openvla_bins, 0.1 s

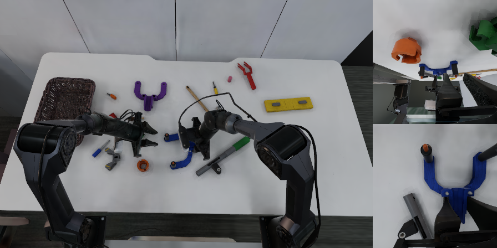R 30 83 931, -28 45 85, -25 -89 39, 38. L -122 54 895, 68 26 68, -5 -91 41, 39. Camera 903, 3 -41 -91

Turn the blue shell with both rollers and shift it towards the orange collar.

128 128 128 128 128 128 147 128 128 128 128 128 128 101
